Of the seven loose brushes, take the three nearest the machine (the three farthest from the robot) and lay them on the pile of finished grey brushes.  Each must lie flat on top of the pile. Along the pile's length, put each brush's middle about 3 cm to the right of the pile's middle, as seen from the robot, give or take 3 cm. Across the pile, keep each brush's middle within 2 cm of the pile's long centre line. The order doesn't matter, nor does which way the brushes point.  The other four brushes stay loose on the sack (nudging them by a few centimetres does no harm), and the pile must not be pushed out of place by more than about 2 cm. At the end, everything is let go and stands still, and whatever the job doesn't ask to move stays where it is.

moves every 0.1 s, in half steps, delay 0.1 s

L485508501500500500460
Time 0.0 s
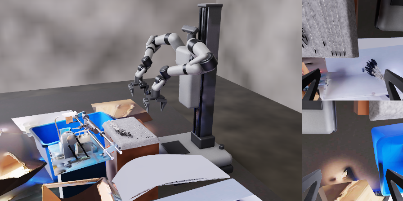C520 R477675762499600499407499463089e508589833 L506673675496600496593505536089e577587646

R500498496 L473522505503500499460
R500498496 L442540506503498497460
L424554508504498495460
L407568515506498496475e409568515
L401574519506500496491e407570525
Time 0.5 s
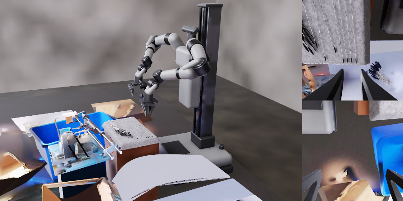C520 R477675762499600499407499463089e508589833 L493680674497600496592504538018e567595646

L401576519505500498500
L410576524507502498500
L438572524508502496500
L458566521506500496500
L481550516
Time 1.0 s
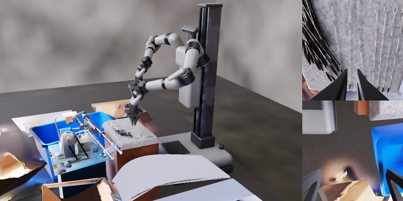C520 R477675762499600499407499463089e508589833 L472696674499600498592502540013e550610653

L494536517
L500520511
L499510508
L500504506
L499504508
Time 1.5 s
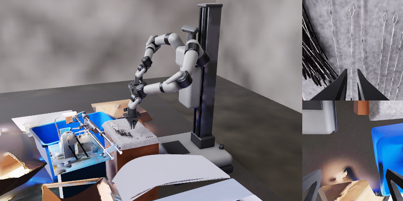C520 R477675762499600499407499463089e508589833 L471702675500600500592500540013e547614656

L499504508
L500504506
L500502504
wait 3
L498506499
L496510499
L498512499
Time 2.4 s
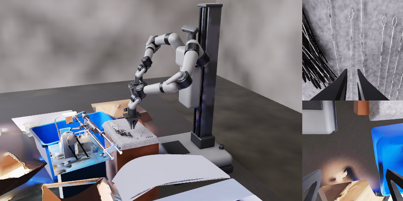C520 R477675762499600499407499463089e508589833 L471703676500600500592500540013e547615656

L498512499
L498512499
L500512500
L501510503
L499508502
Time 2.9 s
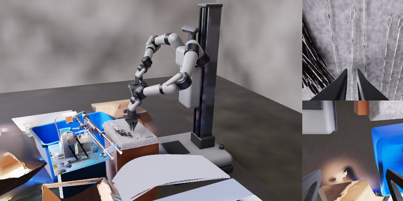C520 R477675762499600499407499463089e508589833 L471705676500600500592500540013e546616657

L500508500
L500508500
L500506500
L500506500
L500506500
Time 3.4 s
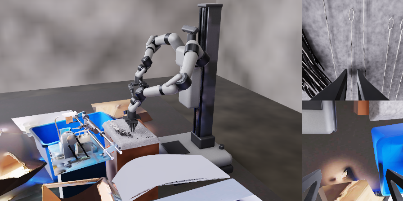C520 R477675762499600499407499463089e508589833 L471707676500600500592500540013e546617657

L500508500
L500506500
L500500500
hold
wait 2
L500502500500500500487
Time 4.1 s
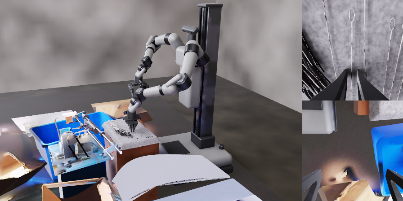C520 R477675762499600499407499463089e508589833 L471708676500600500592500540013e546618657

L500502500500500500487
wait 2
L500488500
L500474500
L503462499
L502454494
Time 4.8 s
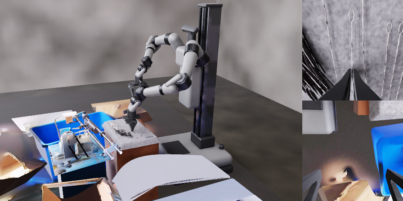C520 R477675762499600499407499463089e508589833 L470706678499600501592500539004e546617657

L504470489
L508488490
L511500493
L510502495
L510502495
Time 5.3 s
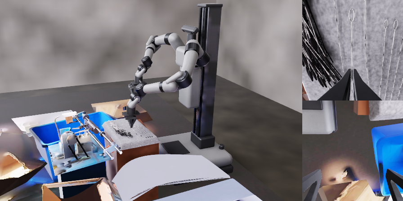C520 R477675762499600499407499463089e508589833 L469700677498600501592501539004e546614656

L510502495
L508500496
hold
hold
hold
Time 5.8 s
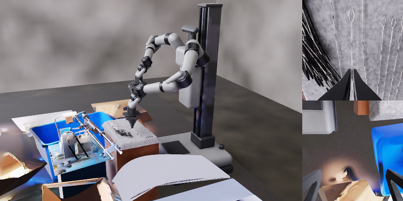C520 R477675762499600499407499463089e508589833 L470701676500600500592500539004e546614656

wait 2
L483498513
L464494523500496500497
L429488548499492502497
L403482566501492503497
L386484577502492505497
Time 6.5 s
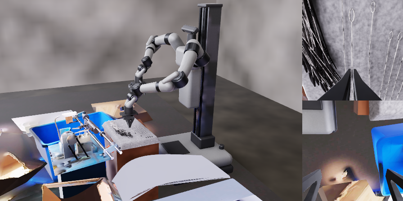C520 R477675762499600499407499463089e508589833 L464701681502600499590498544004e540616662

L389494581502492505497
L417508568501494503497
L440512559502496501497
L467512537
L488512521
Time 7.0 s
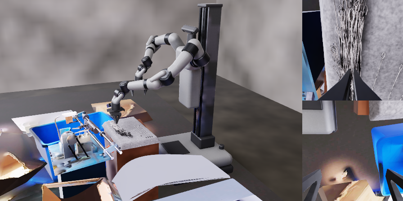C520 R477675762499600499407499463089e508589833 L443700693500600498586501551004e523618680

L498514512
L497512503
L495510507
L495508509
L497506509
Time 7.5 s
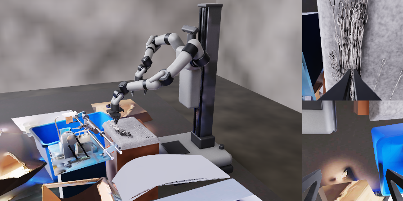C520 R477675762499600499407499463089e508589833 L443702694501600499586500551004e522619683

L495504507
L495502507
L495502507
L496502505
L496502505
L497500503
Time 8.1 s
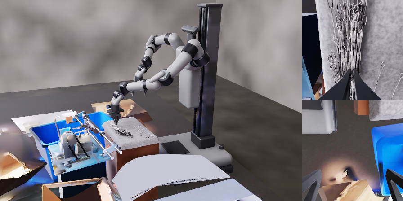C520 R477675762499600499407499463089e508589833 L443703694501600499586500550004e522619683

hold
hold
hold
L500500500500500500514
L500500500500500500511
L500500500500500500509
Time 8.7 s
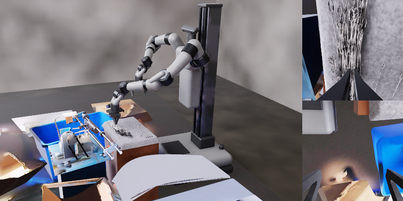C520 R477675762499600499407499463089e508589833 L442703695500600500587500550009e522619683

hold
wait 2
L500494500
L503486499
L538478484
L574474468
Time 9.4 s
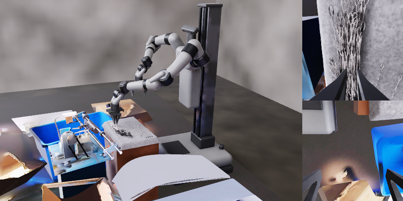C520 R477675762499600499407499463089e508589833 L443701696499600501587500549014e524619681

L610488438497494497500
L627500423494490498500
L621516432495492496500
L610532449498494495500
L570536466498494495500
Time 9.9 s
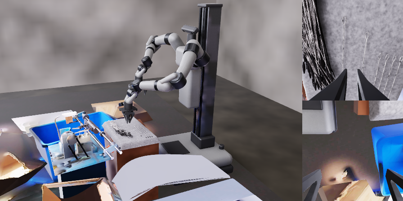C520 R477675762499600499407499463089e508589833 L466698687498600500587502550014e540618661

L537532482500496496500
L513522494
L508518496
L505510498
L503506497
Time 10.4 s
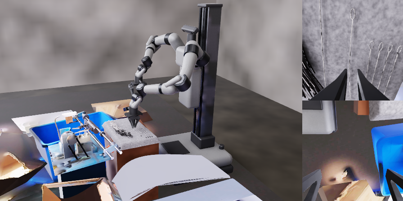C520 R477675762499600499407499463089e508589833 L473704684500600500585500552014e545620658

hold
hold
L500506500
L500514500500502500500
L500514500
L501510498
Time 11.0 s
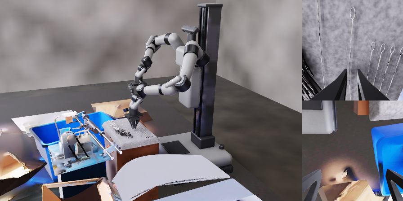C520 R477675762499600499407499463089e508589833 L473706684500600500586500551014e545621659

L501508498
L500508500
L500508500
L500508500
L499504497498500499487
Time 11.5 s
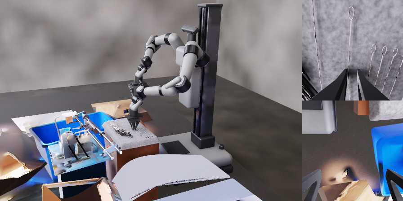C520 R477675762499600499407499463089e508589833 L473708684500600500586500551014e545622659

L499504497498500499487
L504504501
L504504501
L504502501
L504490501
L504474501
L504462500
L506454496
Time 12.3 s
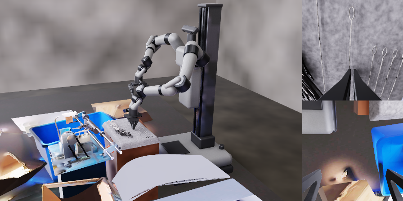C520 R477675762499600499407499463089e508589833 L472705685499600500586501551004e545621659

L509472488
L510492491
L513502494
L512502496
L510502495
L511502493
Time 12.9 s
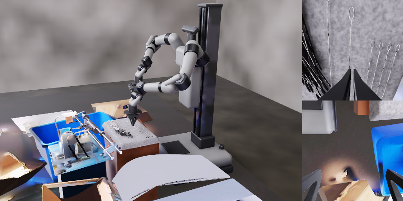C520 R477675762499600499407499463089e508589833 L471700684498600500586501550004e545618658

L507500494
L504500495
hold
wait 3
L468496512
L435494521
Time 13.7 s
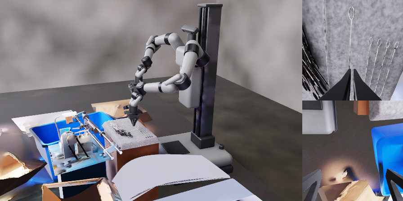C520 R477675762499600499407499463089e508589833 L472701684500600500586500551004e543618659

L380490543501504503497
L344486559504508506497
L358488561504506506497
L390498560503506503497
L444508541504506501497
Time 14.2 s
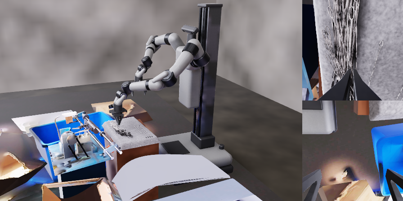C520 R477675762499600499407499463089e508589833 L446701689501600499586500552004e526618676

L481508527
L495508513
L495510507
L498510506
L497510509
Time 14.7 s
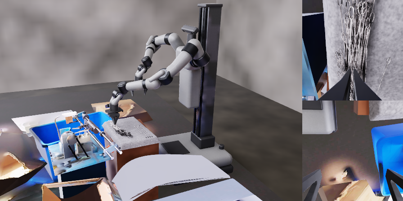C520 R477675762499600499407499463089e508589833 L441702692501600499586500550004e521618684

L495506509
L495504509
L495502507
L495502507
L496502505
L496504505
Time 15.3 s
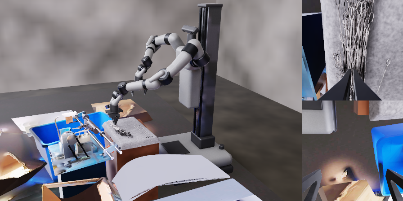C520 R477675762499600499407499463089e508589833 L442703692501600500587499550004e521618684

L496502505
L496500505
L496498505
hold
hold
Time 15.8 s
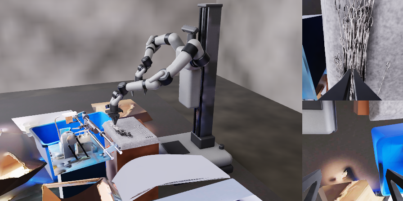C520 R477675762499600499407499463089e508589833 L441703693500600500587500549004e521619684

hold
L500500500500500500514
L500500500500500500511
L500500500500500500509
hold
hold
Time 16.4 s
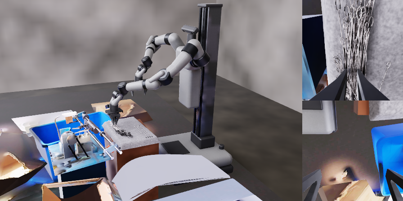C520 R477675762499600499407499463089e508589833 L441703693500600500587500549014e522619684

hold
L500494500
L502486501
L524478494
L543474488498502499500
L564486470496502499500
L573496465494502498500
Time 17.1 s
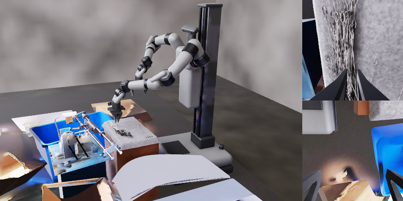C520 R477675762499600499407499463089e508589833 L445699696499600502589500547014e525618678

L569512468495502496500
L560522475
L535526481
L525532490499500497500
L513526494
